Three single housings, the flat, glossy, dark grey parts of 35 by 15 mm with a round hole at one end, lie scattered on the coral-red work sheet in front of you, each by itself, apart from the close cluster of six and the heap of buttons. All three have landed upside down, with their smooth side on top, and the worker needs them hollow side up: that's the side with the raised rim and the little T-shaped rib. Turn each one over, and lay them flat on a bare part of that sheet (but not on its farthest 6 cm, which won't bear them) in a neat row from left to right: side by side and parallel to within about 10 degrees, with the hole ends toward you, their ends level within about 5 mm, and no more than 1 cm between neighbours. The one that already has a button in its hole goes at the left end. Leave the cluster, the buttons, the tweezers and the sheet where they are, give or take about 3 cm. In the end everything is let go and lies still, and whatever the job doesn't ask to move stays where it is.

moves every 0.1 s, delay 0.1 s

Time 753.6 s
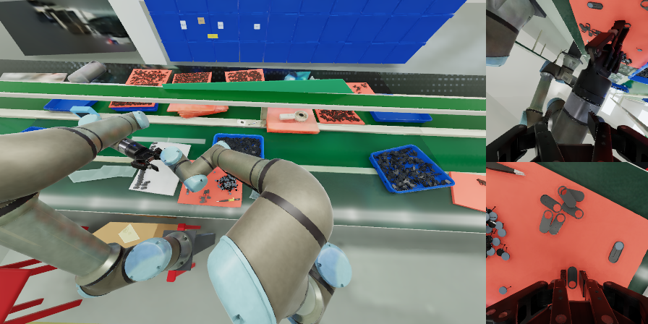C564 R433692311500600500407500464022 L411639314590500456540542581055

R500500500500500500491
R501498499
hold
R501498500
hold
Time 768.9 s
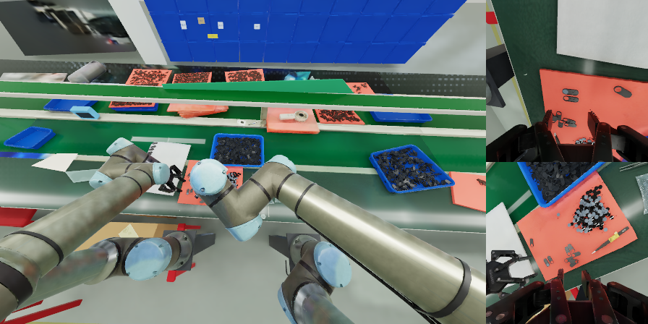C564 R459644285473595514579530447030 L420674300553581474509525596055

L489480508491500480500
L488479509490500480500
L487478510491500480500
L486477511491500480500
L485477510491500481500
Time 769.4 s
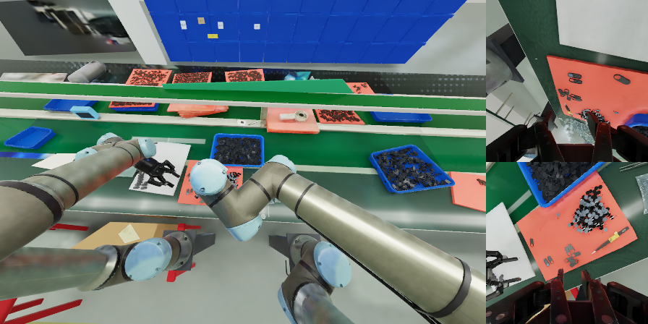C564 R459644285473595514579530447030 L415664304575555463519535592055

L484476511491500481500
L484475511491500480500
L483474513491500480500
L482474513490500480500
L479471514490500480500
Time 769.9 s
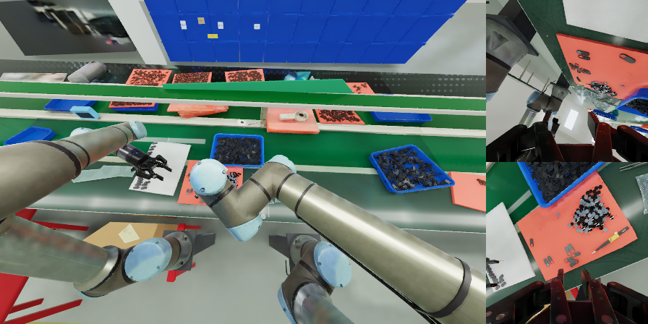C564 R459644285473595514579530447030 L407652309587523457532541585055

L476469516491500480500
L475469516494500486500
L477472515496500492500
L486483509498500497500
L494493504
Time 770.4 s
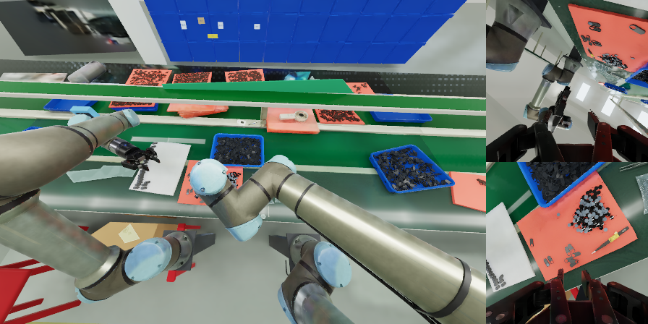C564 R459644285473595514579530447030 L398639316590500455540543581055

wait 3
R497501503
R488504511499499498500
R476510523498499496500
R465519534497498493500
R456529542496498492500
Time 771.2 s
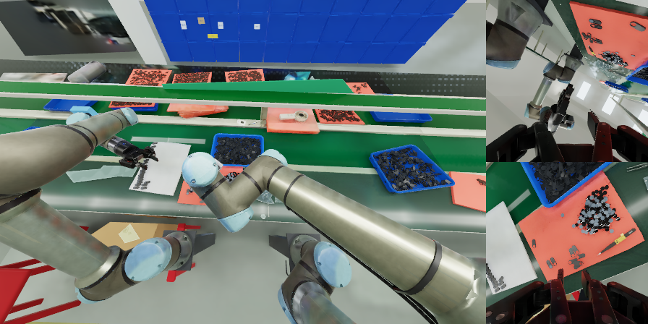C564 R452647292476596512581526447030 L398639316590500456540543581055

R450540547495498490500
R447551547495498490500
R448562544495497490500
R452568539496497490500
R458569534496497490500
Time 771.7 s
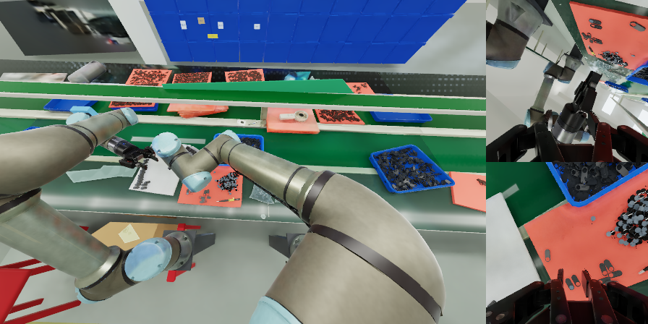C564 R429670313491600504586510449030 L398639316590500456540543581055

R466564526497498491500
R475553518497498494500
R485535510498499496500
R494516504
R499505501
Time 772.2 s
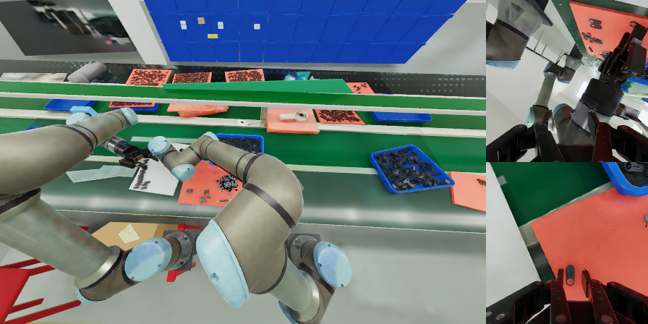C564 R418690321500600500587500451030 L398639316590500456540543581055

hold
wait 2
R499502500500500500492
R499502501500500500492
R498502501500499500493
R498501501
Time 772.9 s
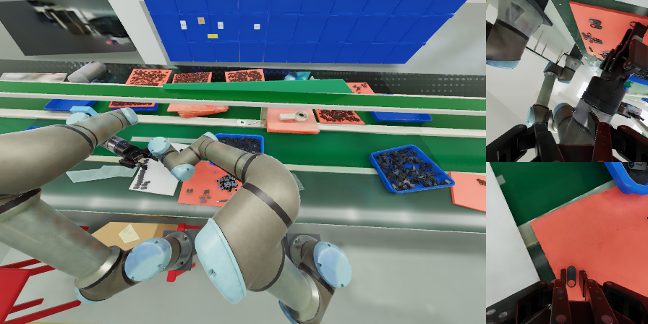C564 R418691321500600500587500451021 L398639316590500456540543581055

R499502500
R499502500
R499503500
R500503500
R500502500
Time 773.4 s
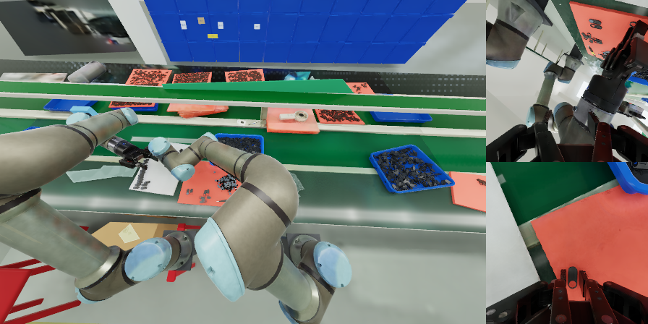C564 R418692321500600500588500452022 L398639316590500456540543581055

hold
hold
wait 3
R500500500
R500500500500500500490
R500500500500500500490
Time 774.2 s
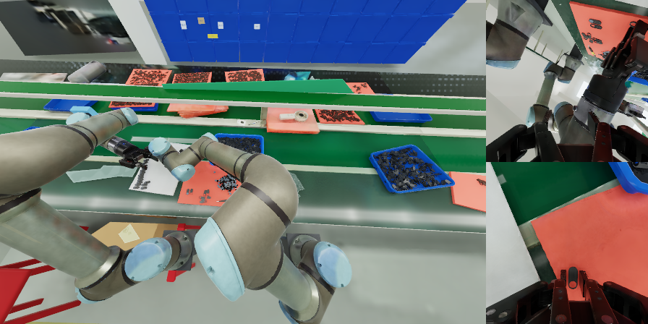C564 R418692321500600500588500452022 L398639316590500456540543581055

R500500500500500500491
R500499500
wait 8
R502490499
R503481498
R505470496503501505500
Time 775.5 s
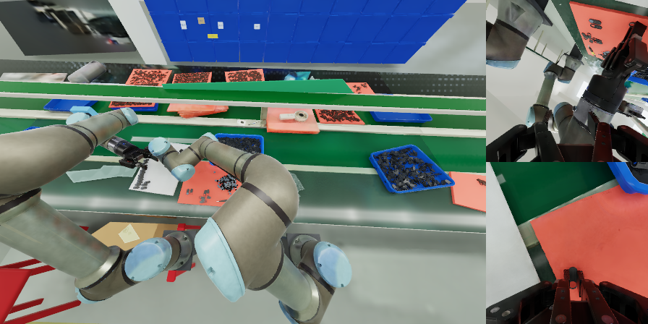C564 R419690320500600500588499452013 L398639316590500456540543581055

R507467494505503510500
R509468494507505516500
R509472494508505519500
R510475494508505520500
R510475493508505520500
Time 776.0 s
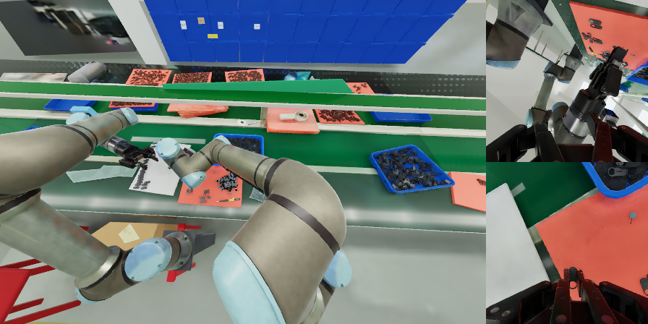C564 R423677317478597511582524448013 L398639316590500456540543581055

R511475493508505519500
R511476491508505520500
R512475491507505520500
R512476491506505520500
R513476491506505520500
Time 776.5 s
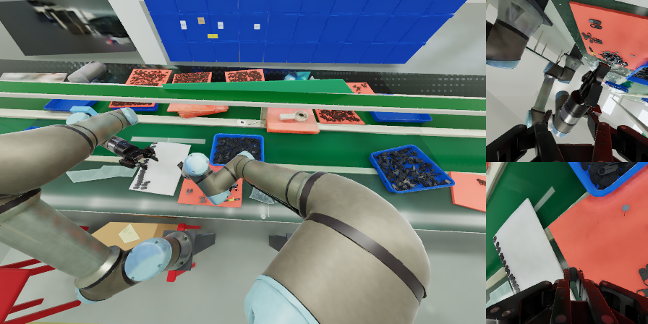C564 R428667313451584524566553447013 L398639316590500456540543581055

R512476491507504520500
R513476491506504521500
R512476491506504521500
R512478491505504521500
R511478491506503520500
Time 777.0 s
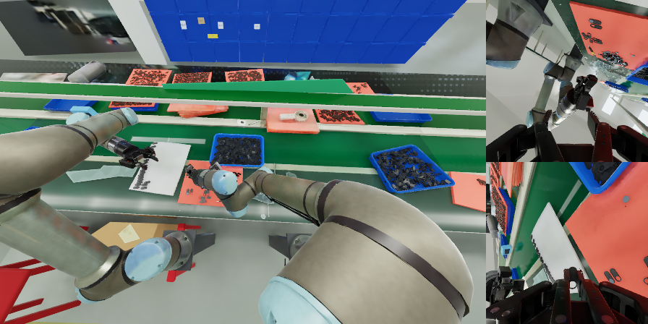C564 R433657308429561535541576450013 L398639316590500456540543581055

R511481492505503520500
R510481492505502521500
R509482493504502521500
R508482493505502521500
R506483495504502520500
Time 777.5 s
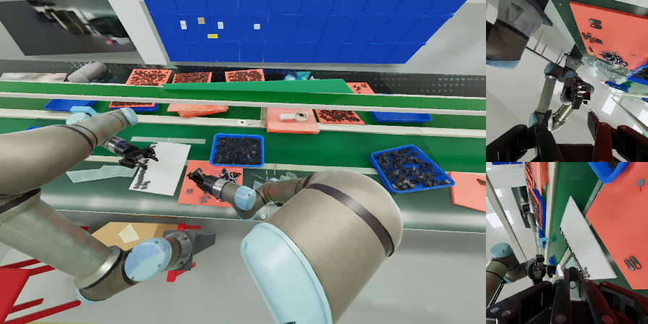C564 R438648304415532542511589456013 L398639316590500456540543581055

R505484496504501521500
R503485497504501519500
R501485498504501517500
R498486500503500512500
R496486501502500509500
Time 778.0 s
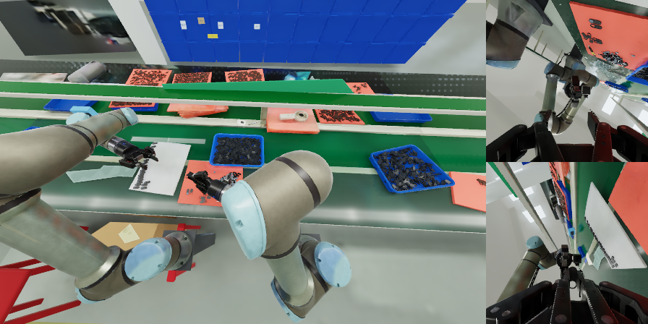C564 R439641303411504544485591461013 L398639316590500456540543581055

R497491501501500504500
R499496501
hold
hold
hold
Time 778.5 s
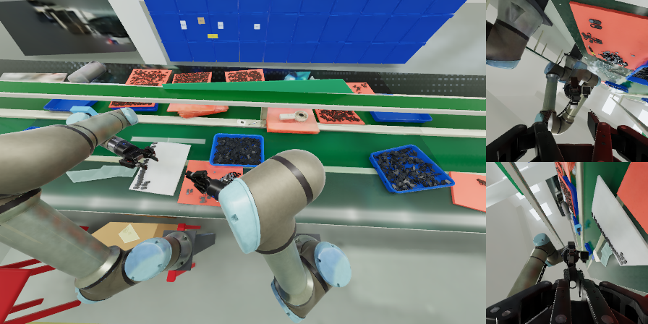C564 R438639303410501544482591462013 L398639316590500456540543581055

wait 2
L510500500
L537499497
L570498490
L591497479
L592499470
L578500467
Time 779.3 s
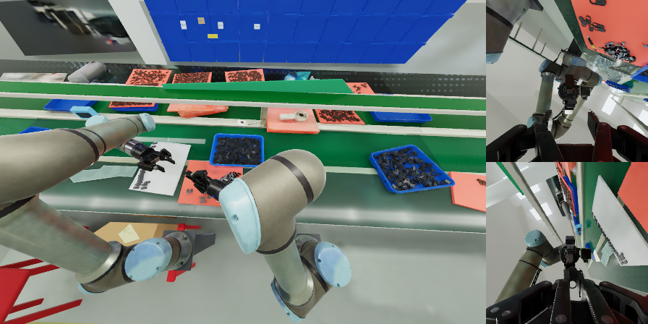C564 R438639303410500544482591462013 L427639309590500456540543581055

L551501474
L523500487
L506500497
hold
hold
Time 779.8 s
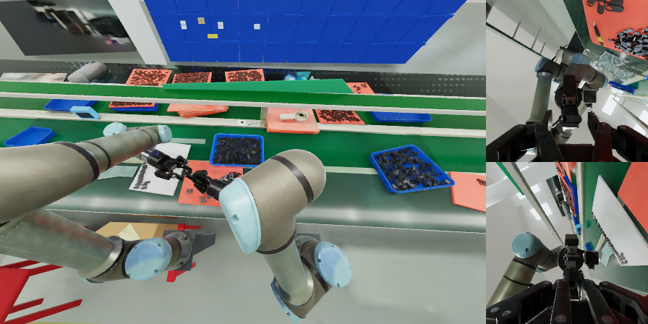C564 R438639303410500544482591462013 L439639303590500456540543581055

hold
L500500500500500500460
L500500500500500500460
L500500500500500500460
L500500500500500500463
L500500500500500500467
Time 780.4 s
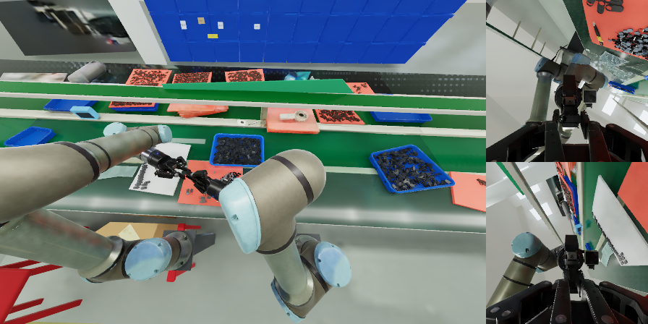C564 R438639303410500544482591462013 L440639303590500456540543581033

L500500500500500500467
L500500500500500500467
hold
R500500500500500500517
R500500500500500500517
R500500500500500500516
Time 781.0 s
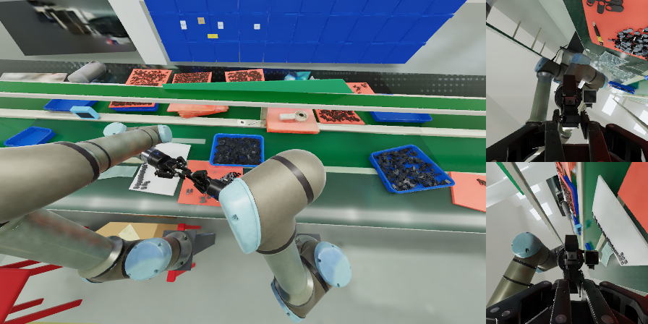C564 R438639303410500544482591462026 L440639303590500456540543581033

hold
R502500499 L499505499
R504500498 L498511499
R506500496 L497516498502500503490
R506500496 L497516498503500506490
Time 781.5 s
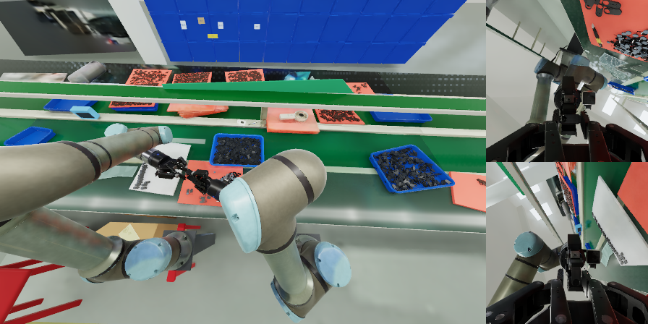C564 R439639303410500544482591462030 L439643303590501456540542581033

R506500496499500499500 L497516497505500511490
R506501497498500497500 L497516497506500514490
R506501496498500496500 L497516497508500517490
R506501496498500496500 L497516497508500518490
R506501496498500496500 L497516496509500519490
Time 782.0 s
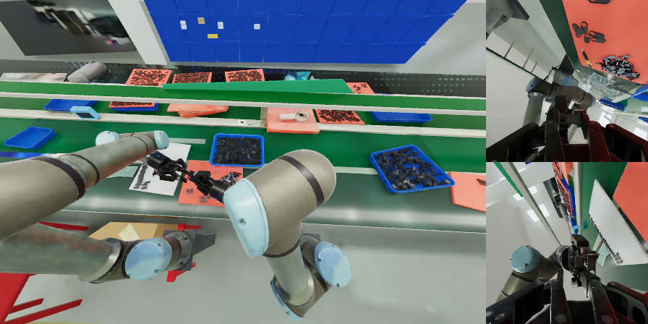C564 R442639301411505545485591460030 L438650302587526457531541586034

R506501496498500495500 L497516496509500519490
R506501496498500495500 L497516496509500519490
R506501496497499495500 L497516497509500518490
R506502496497500495500 L497516497509500519490
R506502496498500495500 L497516497509500519490
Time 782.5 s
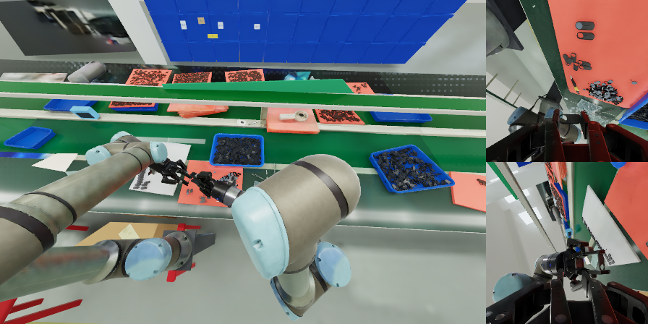C564 R445639300411513544492590457030 L436657301574556463519535592033

R505502495498500496500 L497517497509499519490
R505501495498499496500 L496517496509500518490
R505501495497500495500 L496516497509500519490
R506502495498500495500 L496516497509500519490
R505502495498500495500 L497516497509499519490
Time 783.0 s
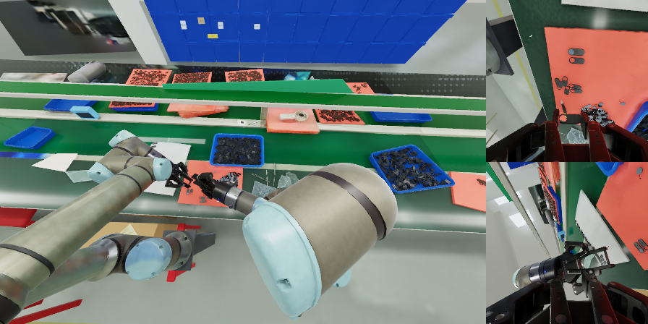C564 R447640298412521543498589454030 L435665300553581474510525596033

R505502495498500496500 L497516497509500518490
R505501495497500495500 L497516497509500519490
R505502495497500495500 L497516497509500519490
R505502494498500495500 L497516497509500519490
R505502495498500496500 L496516498509500519490
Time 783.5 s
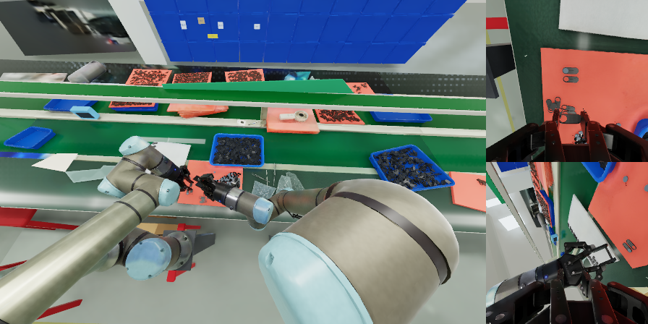C564 R449640296414529542505587450030 L433672298527596487504512599033

R505502494498500496500 L496516498508500518490
R504502494498500495500 L497515498508499517490
R505503494498500495500 L497515498506500514490
R504503494498500496500 L497515498505500510490
R503502496 L498510498503500505490
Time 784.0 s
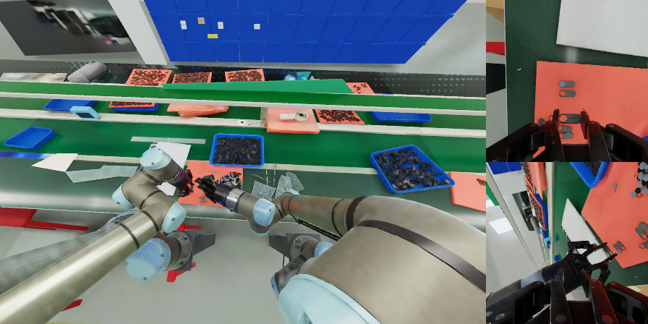C564 R451641293416536541511585448030 L432679298502600498502501600033

R502501497499500498500 L499509498
R502502496 L499509498
R502502495 L498511498500500501490
R502502495 L499510498
R502502496 L499509499
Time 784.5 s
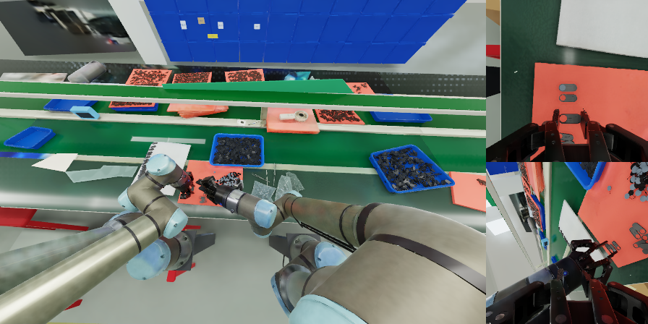C564 R452641292417538541512584447030 L432683297500600500502500600033

R502501496 L499509499
R502501496 L499508499
R502501497 L498507499
R502501497 L498507499
R501501497 L499506499
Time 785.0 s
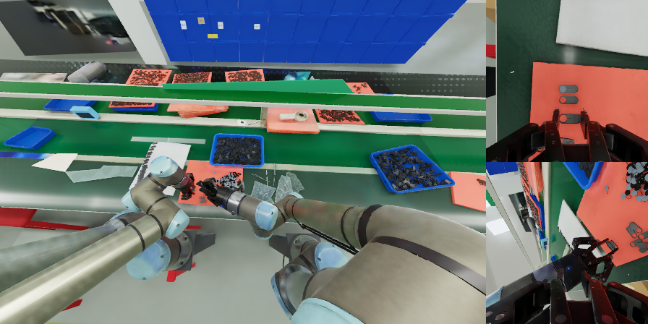C564 R453642291417538541512584447030 L432686297500600500502500600033

R501501497 L499506498
R501501498 L499505499
R501502498 L499505499
R501501498 L499504499
R501501498 L499503499
